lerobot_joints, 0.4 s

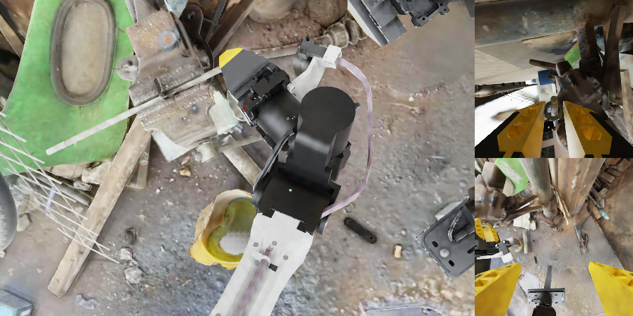R joints -13 77 97 -83 -5 -11, 278 -298 689, 47 -1 -88, 0 -100 1, 94. L joints -61 110 72 15 -62 75, 363 -98 589, 98 6 -17, -17 8 -98, 23. Camera 112 -94 1275, 22 9 -97, -60 -77 -21
{"right_j1.pos": -13.2, "right_j2.pos": 77.1, "right_j3.pos": 97.2, "right_j4.pos": -82.7, "right_j5.pos": -5.0, "right_j6.pos": -11.4, "right_grip.pos": 100, "left_j1.pos": -61.1, "left_j2.pos": 110.5, "left_j3.pos": 72.1, "left_j4.pos": 15.5, "left_j5.pos": -62.4, "left_j6.pos": 74.6, "left_grip.pos": 25}

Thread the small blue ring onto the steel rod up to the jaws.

{"right_j1.pos": -13.2, "right_j2.pos": 77.1, "right_j3.pos": 97.2, "right_j4.pos": -82.8, "right_j5.pos": -5.0, "right_j6.pos": -11.4, "right_grip.pos": 100, "left_j1.pos": -61.8, "left_j2.pos": 111.4, "left_j3.pos": 73.3, "left_j4.pos": 14.7, "left_j5.pos": -63.1, "left_j6.pos": 74.0, "left_grip.pos": 20}
